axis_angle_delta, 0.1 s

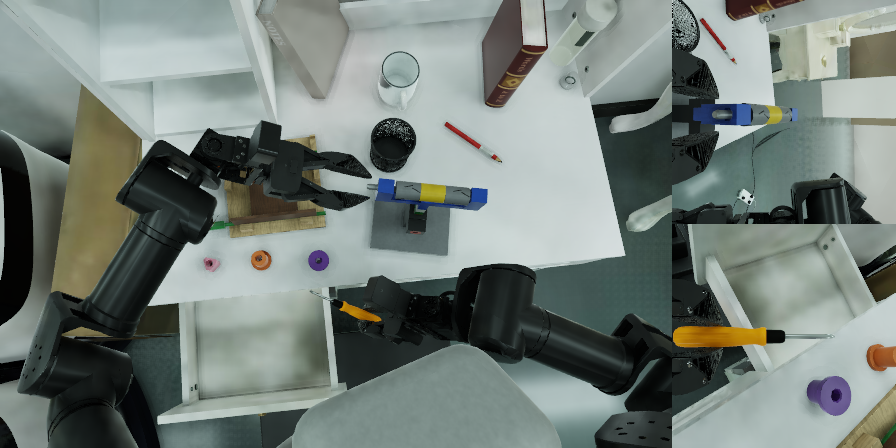R 210 -18 13, 9 49 -86, 88 -44 -16, 20. L 418 -29 230, -19 -92 -34, -98 20 0, 32. Camera 201 41 1003, 20 -2 -98, -10 -99 0

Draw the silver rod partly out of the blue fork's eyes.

right position: -0.2 1.2 -0.8; rotation: -0.42 -0.38 0.82 2.4; gripper: 0.0
left position: 0.0 0.0 0.0; gripper: 3.2
